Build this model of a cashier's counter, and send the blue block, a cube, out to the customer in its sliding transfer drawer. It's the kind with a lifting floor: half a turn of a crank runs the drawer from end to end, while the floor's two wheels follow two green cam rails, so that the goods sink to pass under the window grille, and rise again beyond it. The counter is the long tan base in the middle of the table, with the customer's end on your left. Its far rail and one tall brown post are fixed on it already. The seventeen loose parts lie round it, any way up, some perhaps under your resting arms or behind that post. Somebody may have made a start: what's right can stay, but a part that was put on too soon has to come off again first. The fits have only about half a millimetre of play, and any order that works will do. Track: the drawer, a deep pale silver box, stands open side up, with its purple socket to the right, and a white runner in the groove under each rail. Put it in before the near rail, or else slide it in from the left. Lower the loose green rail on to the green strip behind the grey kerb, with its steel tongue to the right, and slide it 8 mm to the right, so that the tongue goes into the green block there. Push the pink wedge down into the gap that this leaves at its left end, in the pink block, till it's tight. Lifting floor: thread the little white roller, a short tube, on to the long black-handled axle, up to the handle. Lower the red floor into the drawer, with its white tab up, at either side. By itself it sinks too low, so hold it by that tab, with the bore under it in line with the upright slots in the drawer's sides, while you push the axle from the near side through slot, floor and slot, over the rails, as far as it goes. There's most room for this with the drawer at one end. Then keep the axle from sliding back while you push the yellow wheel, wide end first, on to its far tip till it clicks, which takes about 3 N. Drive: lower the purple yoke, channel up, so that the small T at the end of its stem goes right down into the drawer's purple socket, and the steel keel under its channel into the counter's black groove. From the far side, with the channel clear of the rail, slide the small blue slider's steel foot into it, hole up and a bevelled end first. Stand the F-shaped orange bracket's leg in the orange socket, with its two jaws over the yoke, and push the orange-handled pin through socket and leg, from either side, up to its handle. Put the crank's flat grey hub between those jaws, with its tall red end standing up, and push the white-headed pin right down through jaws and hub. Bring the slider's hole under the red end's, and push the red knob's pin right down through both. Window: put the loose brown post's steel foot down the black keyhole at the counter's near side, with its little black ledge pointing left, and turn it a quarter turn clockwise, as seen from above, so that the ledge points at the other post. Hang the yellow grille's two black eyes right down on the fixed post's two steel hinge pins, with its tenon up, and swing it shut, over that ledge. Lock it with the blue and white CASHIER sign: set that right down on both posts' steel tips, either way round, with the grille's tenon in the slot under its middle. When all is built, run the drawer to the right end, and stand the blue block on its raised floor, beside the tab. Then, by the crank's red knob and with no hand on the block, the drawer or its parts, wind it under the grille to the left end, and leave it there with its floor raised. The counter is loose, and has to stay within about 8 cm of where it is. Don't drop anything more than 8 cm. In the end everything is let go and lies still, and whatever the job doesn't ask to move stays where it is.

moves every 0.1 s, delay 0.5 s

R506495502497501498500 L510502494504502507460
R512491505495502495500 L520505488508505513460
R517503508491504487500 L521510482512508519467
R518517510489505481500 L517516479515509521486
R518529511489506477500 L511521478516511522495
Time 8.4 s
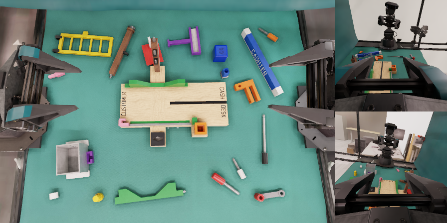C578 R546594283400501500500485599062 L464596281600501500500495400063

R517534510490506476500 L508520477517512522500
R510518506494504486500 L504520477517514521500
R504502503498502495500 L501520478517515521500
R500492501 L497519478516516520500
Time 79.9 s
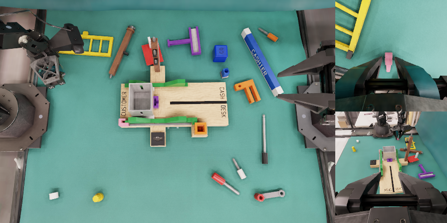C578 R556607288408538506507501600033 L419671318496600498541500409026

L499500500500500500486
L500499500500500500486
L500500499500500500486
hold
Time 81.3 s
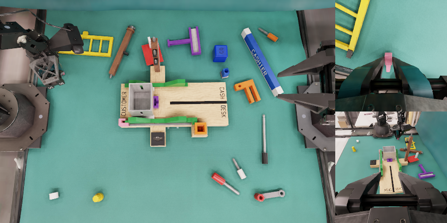C578 R556607288408538506507501600033 L421668317496600499540501409014

L564479459500510499490
L563483456501509498490
L563485454501508497490
L549489460501507497490
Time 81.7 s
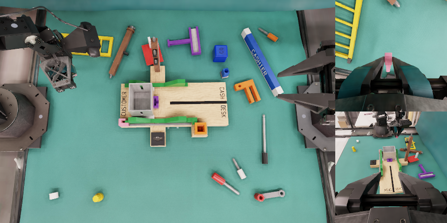C578 R556607288408538506507501600033 L437656309496600500531501405014

L535491466500506497490
L525493478500503497490
L521494485
L520494488500501498490
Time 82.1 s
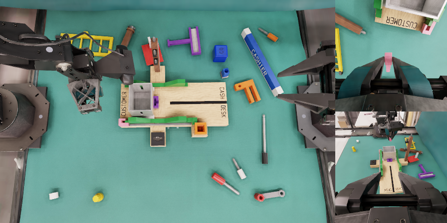C578 R556607288408538506507501600033 L458651293495600500519501402014

L519494488
L519494488500502497490
L519494488500501497490
L519494488500501497490
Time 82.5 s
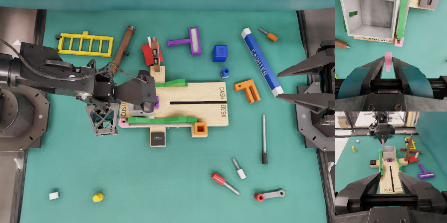C578 R556607288408538506507501600033 L468650282495600501513502401014

L519495487500501497490
L518495488500501497490
L519495488500501497490
L522496487500501497490
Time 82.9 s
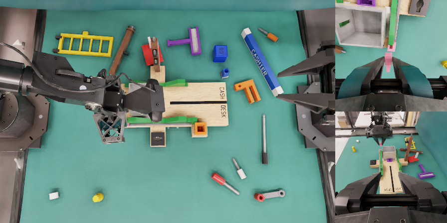C578 R555607288408538506507501600033 L472651277495600501511502401014

L524496485500501497490
L527498481500502497490
L529500479500502497490
L530502472500502497490
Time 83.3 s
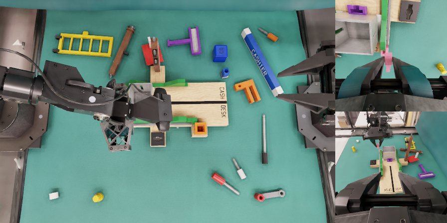C578 R555607288408538506507501600033 L476651273495600501510502400014

L532502468500502497490
L538507457500504497490
L544511449499504497490
L547516447499504497490
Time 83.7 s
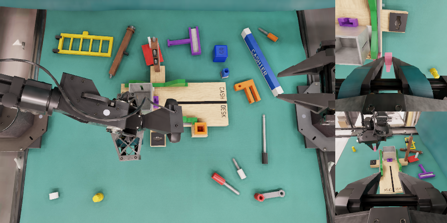C578 R555607288408538506507501600033 L482653267495600502508502400014

L548519448499503496490
L541512461499502496490
L533504474499501496490
L522495487499500496490
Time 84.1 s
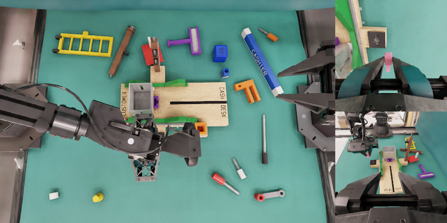C578 R555607288408538506507501600033 L492658255495600502505503400014

L515489496499499496490
L511487499499499496490
L510486499499500496490
L510486499499500496490
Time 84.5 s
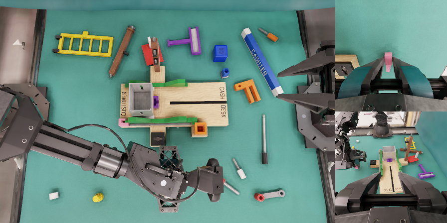C578 R555607288408538506507501600033 L504668239495600503500503400014

L509487500499499496490
L507489500499500497490
L505490500
L504492500
